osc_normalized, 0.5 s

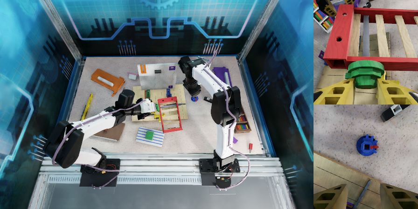R 391 -188 110, 11 -17 -98, -86 -50 -1, 32. L 268 27 136, 30 -82 -49, -94 -16 -31, 21. Camera -152 -7 942, 48 2 -88, 0 -100 -2

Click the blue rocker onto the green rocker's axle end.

[-0.004, 0.002, 0.004, 0.001, 0.002, 0.017, 0.29, 0.000, 0.000, 0.000, 0.000, 0.000, 0.000, 1.00]
